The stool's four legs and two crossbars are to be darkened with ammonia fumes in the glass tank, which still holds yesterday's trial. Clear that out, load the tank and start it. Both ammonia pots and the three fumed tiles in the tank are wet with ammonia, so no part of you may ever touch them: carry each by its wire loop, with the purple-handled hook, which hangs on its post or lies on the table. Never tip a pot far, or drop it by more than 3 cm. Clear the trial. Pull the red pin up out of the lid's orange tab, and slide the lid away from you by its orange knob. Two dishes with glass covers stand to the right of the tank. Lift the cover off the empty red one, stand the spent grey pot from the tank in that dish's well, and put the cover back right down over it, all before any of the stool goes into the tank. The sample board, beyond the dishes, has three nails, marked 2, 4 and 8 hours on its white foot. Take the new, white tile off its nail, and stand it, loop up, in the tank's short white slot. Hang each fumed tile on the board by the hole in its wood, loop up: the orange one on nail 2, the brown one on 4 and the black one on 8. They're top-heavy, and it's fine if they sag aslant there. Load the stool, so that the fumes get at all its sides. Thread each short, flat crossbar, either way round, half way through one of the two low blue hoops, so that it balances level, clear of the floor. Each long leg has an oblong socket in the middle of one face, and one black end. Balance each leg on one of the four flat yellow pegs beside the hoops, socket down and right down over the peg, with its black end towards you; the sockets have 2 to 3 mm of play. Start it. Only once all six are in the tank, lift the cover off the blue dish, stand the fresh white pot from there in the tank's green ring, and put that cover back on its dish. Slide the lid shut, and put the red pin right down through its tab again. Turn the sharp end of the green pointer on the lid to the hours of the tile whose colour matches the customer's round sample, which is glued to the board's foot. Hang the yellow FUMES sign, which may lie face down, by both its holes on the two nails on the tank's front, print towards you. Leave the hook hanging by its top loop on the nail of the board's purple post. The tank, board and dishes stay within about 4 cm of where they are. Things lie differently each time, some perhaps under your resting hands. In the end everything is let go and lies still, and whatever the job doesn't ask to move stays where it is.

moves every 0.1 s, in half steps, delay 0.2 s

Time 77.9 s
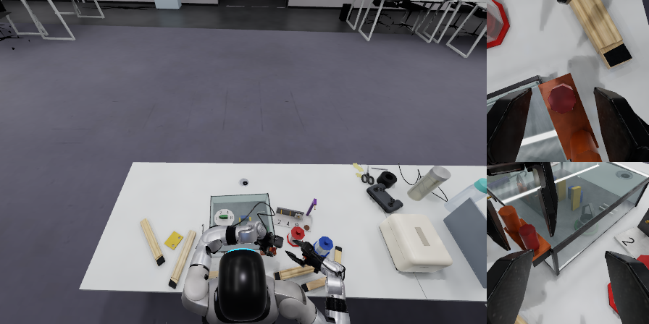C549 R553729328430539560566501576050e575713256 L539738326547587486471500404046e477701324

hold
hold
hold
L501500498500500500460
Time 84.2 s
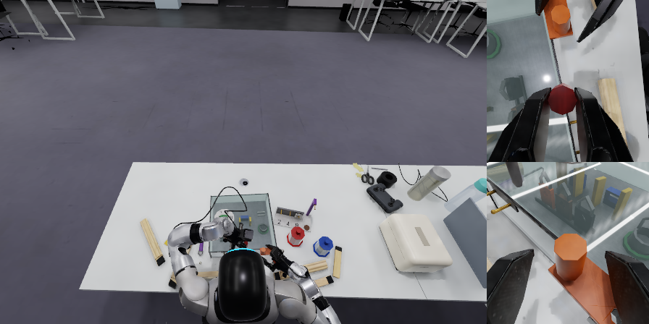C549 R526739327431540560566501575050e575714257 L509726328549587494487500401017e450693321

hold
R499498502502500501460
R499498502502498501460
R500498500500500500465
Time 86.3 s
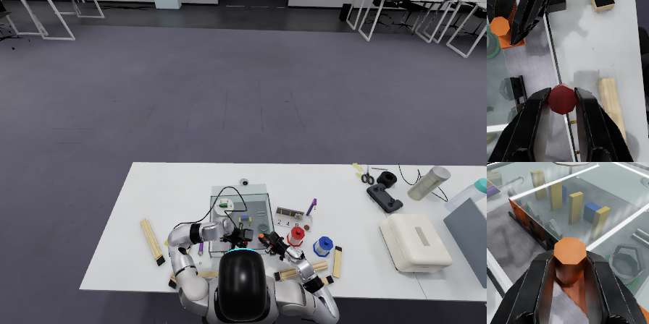C549 R525738343431539561566500575018e575721274 L509726328549587494487500401017e450693321

R496500551
R496500554
R495500564
R496500554
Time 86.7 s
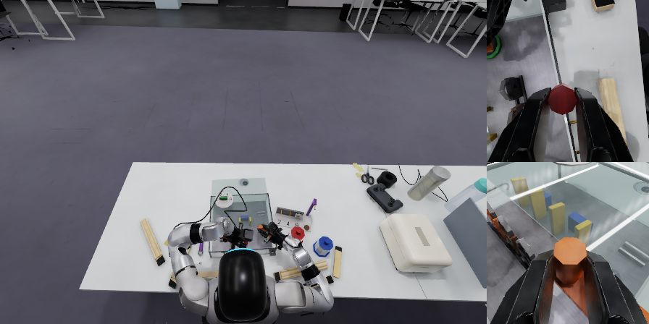C549 R524738353431539560566501575018e574722284 L509726328549587494487500401017e450693321

R496500554
R494498566
R494500553
R496500554
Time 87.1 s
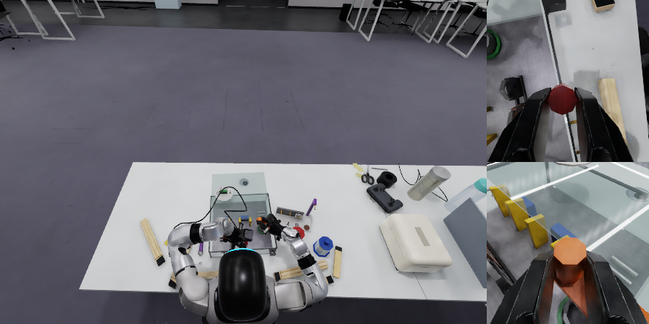C549 R523738363430539560566501575018e572722293 L509726328549587494487500401017e450693321

R494498566
R494500553
R494500556500500500490
R493498560
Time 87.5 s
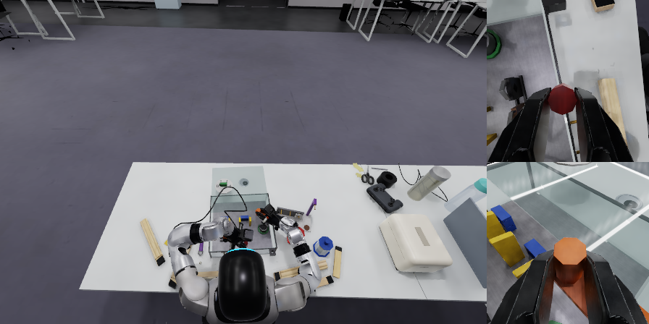C549 R522738374430539560566501575018e567721303 L509726328549587494487500401017e450693321

R494500553
R495498543
R495498540
R497498529
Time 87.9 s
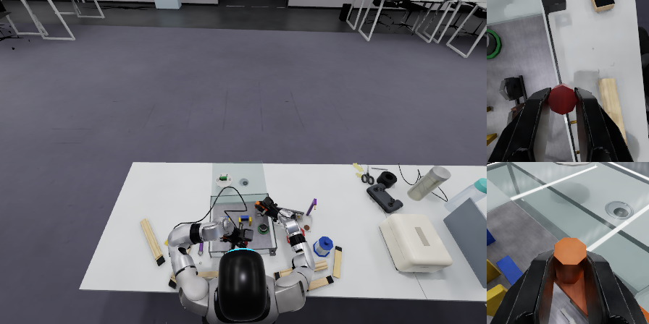C549 R522738383430539560566500575018e563718310 L509726328549587494487500401017e450693321

R496498526
R496496526
R495498527
R496498520
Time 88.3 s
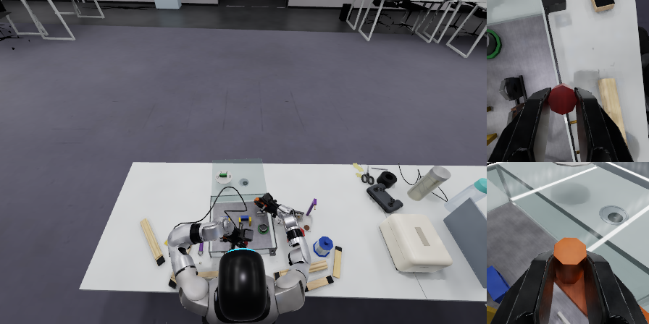C549 R521738388430539560566500575018e560716314 L509726328549587494487500401017e450693321

R496498517
R496498517
R495498515
R495498515
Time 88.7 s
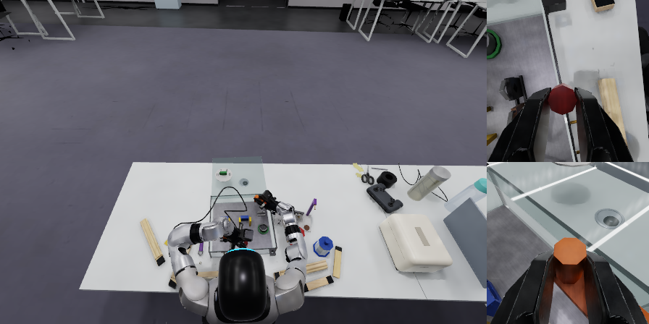C549 R521738391430539560566500576018e557714317 L509726328549587494487500401017e450693321

R497496516
R495498515
R496498507
R496496505
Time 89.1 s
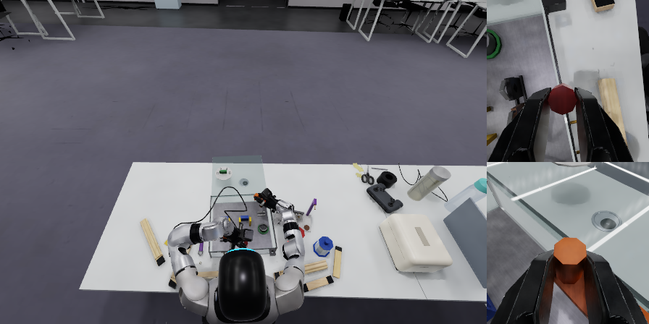C549 R521738394430538560566501576018e554712320 L509726328549587494487500401017e450693321

R496496502
R497496503
R496496502
R496496502
R496496502
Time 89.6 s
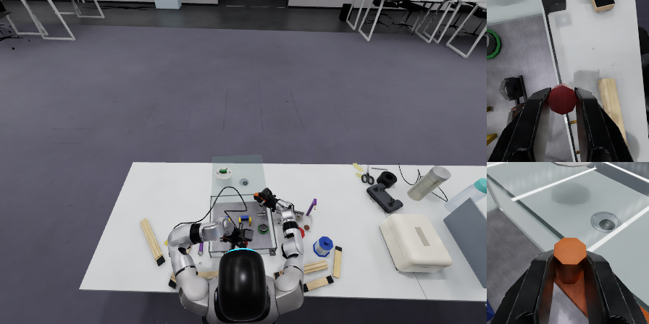C549 R521738394430538560566501576018e553711320 L509726328549587494487500401017e450693321

R496496502
R496496502
R497498500
hold
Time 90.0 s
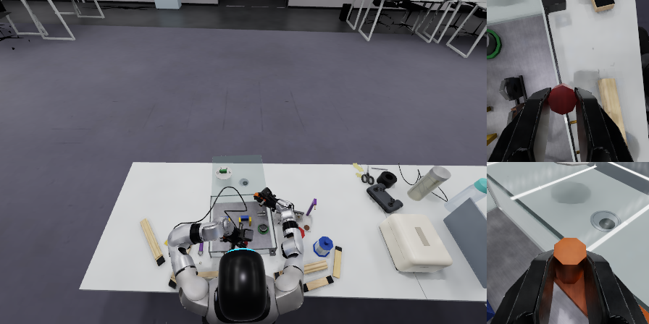C549 R521738394431539560566501575018e553711321 L509726328549587494487500401017e450693321

R497498500503498500533
R497498500503498500533
R500494503503500500525
R506490505504502501506
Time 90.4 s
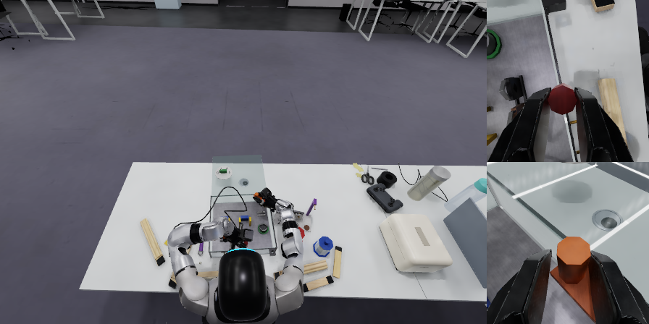C549 R520739394430540559565501576034e553711321 L509726328549587494487500401017e450693321

R505492504
R505494504
R503496503
hold
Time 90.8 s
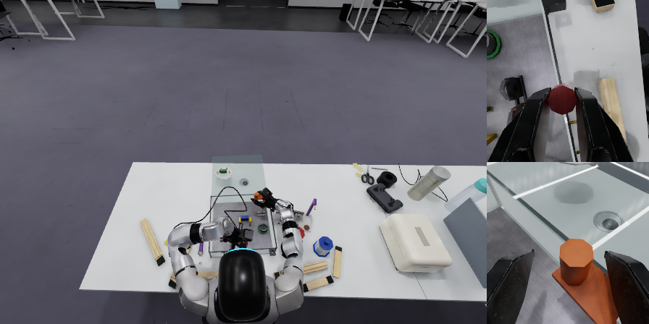C549 R520738394430539559565500576050e553711321 L509726328549587494487500401017e450693321

hold
R513482490
R525466480
R530454471
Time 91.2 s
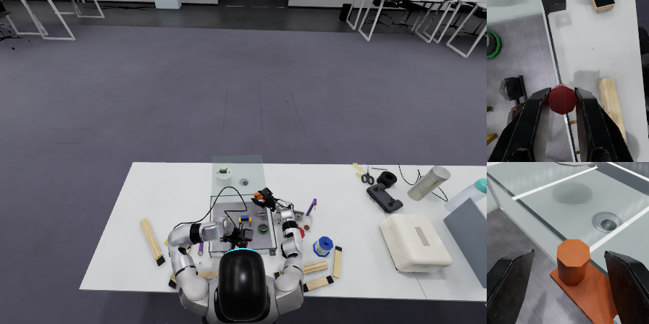C549 R521738394430539560565500576050e554711320 L509726328549587494487500401017e450693321

R523452467
R513468479
R502484491
hold
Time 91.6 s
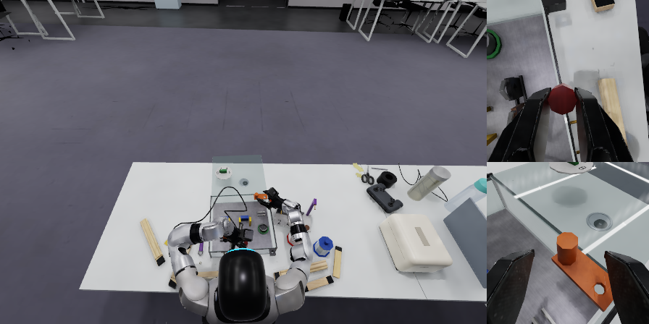C549 R527731390430539560565499576050e561712316 L509726328549587494487500401017e450693321

hold
hold
hold
hold
hold
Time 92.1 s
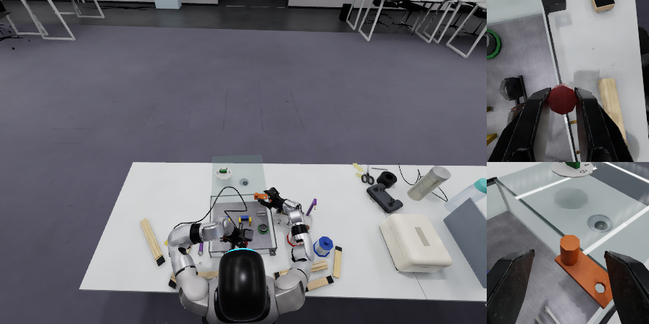C549 R527730389430539560565500576050e562712316 L509726328549587494487500401017e450693321

hold
R526504485497500497500 L525502498500506500490
R552508470495500496500 L552504497500510500490
R568508461494500495500 L568508500502512501490
R541502474 L543506508
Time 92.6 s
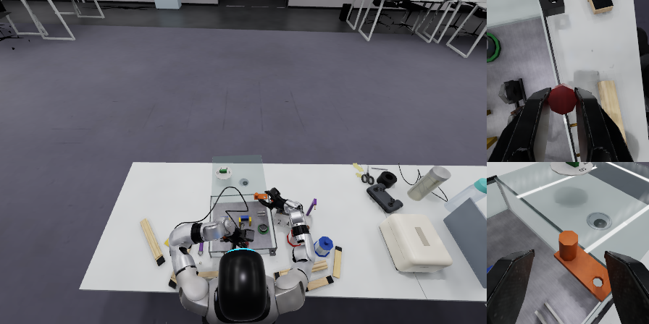C549 R530730388431540560566500576050e564712314 L512726327549587492485499401017e452693322

R539500470 L540506508502504501490
R549502461498500499500 L553504506502504501490e545482509
R566502454 L570504502500508500490e559478508
R537492472 L544504501
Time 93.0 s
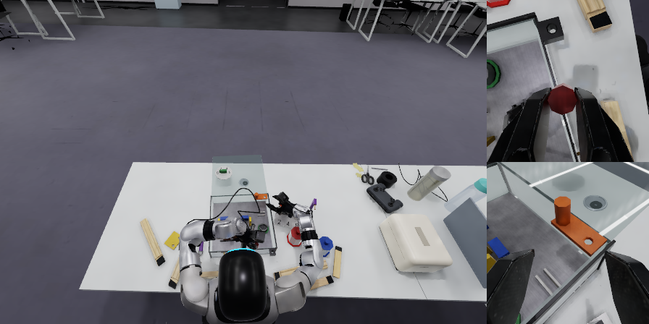C549 R539732382432543559566501575050e570712309 L522727327548587490479500402017e461692325

R537494469501498498500 L543508499497504500490
R546498455 L551506499500506500490
R561500444498500496500 L567506499501510498490
R537492466 L542504507
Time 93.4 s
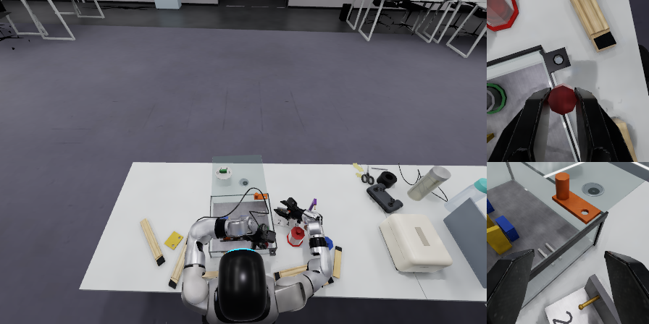C549 R548732375432545558565501576050e575711302 L532728326547587487475499403017e469689326

R536490465 L516516509
R543498453500502500500 L502526507
R555500439 L503536503
R534490463 L503524503
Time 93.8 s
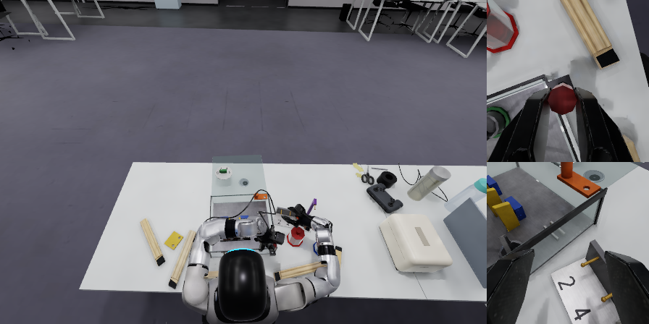C549 R555733366433547557565502576050e580710295 L538729326547587486471500404017e476689325

R535488462504500498500 L502510501
R543494450500500497500
R551498441
R534490463
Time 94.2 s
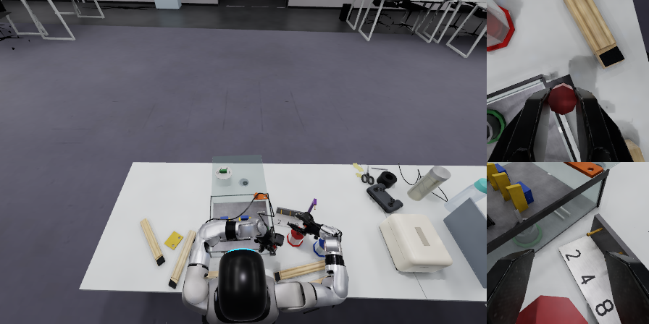C549 R562733357433548557565502576050e582708286 L538733326547587486471500404017e476692325

R530490471503502497500
R530494471
R532498469
R528496477
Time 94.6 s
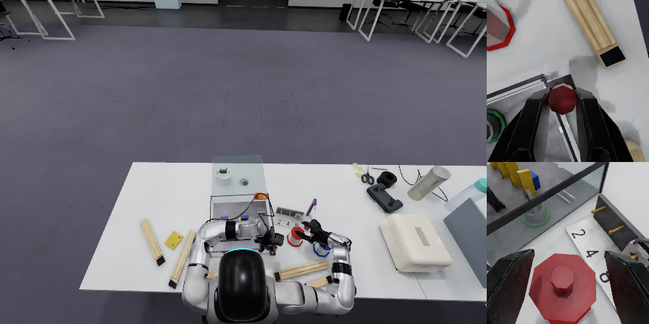C549 R568733350433548556565502576050e584706280 L538733327547587486472500404017e476692325

R528498479
R526500482
R521502484498502496500
R521502484
